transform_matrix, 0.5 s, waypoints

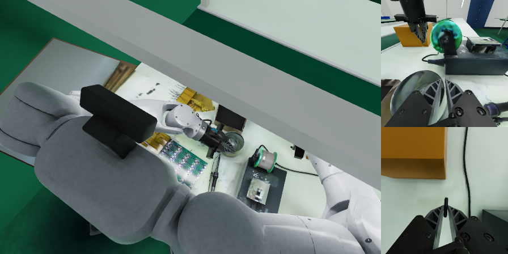R 435 -361 66, 6 -22 -97, -98 -19 -2, 7. L 296 -161 56, 18 -85 -49, -98 -20 0, 7. Camera 3 -156 820, 35 22 -91, 53 -85 0
right matrix: 0.180 -0.982 0.061 0.435 -0.958 -0.189 -0.216 -0.361 0.223 -0.020 -0.975 0.066; gripper: 0.007
left matrix: 0.102 -0.979 0.177 0.296 -0.482 -0.204 -0.852 -0.161 0.870 0.001 -0.493 0.056; gripper: 0.007

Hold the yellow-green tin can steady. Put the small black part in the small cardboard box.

right matrix: 0.671 -0.725 0.157 0.473 -0.731 -0.682 -0.025 -0.233 0.125 -0.098 -0.987 0.099; gripper: 0.000
left matrix: 0.100 -0.979 0.180 0.298 -0.477 -0.206 -0.855 -0.154 0.873 0.000 -0.487 0.056; gripper: 0.000
